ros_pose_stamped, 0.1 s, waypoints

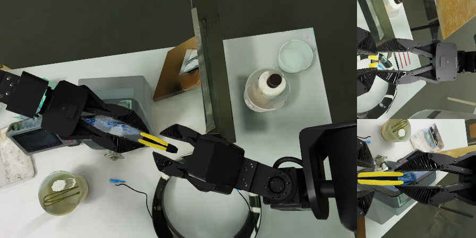R 311 68 317, 27 75 -60, 94 -34 0, 33. L 323 100 356, -29 -79 -54, -94 35 0, 18. Camera 284 -1 840, 14 7 -99, 0 -100 -7
right_pose: {position: {x: 0.3113, y: 0.0680, z: 0.3170}, orientation: {x: -0.733, y: -0.514, z: -0.365, w: 0.256}}
right_gripper: {position: 0.0331}
left_pose: {position: {x: 0.3229, y: 0.1001, z: 0.3561}, orientation: {x: 0.502, y: -0.720, z: 0.274, w: 0.392}}
left_gripper: {position: 0.0185}

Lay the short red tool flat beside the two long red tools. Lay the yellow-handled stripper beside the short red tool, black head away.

right_pose: {position: {x: 0.3112, y: 0.0682, z: 0.3169}, orientation: {x: -0.733, y: -0.513, z: -0.364, w: 0.257}}
right_gripper: {position: 0.0000}
left_pose: {position: {x: 0.3227, y: 0.1004, z: 0.3563}, orientation: {x: 0.503, y: -0.721, z: 0.273, w: 0.390}}
left_gripper: {position: 0.0000}
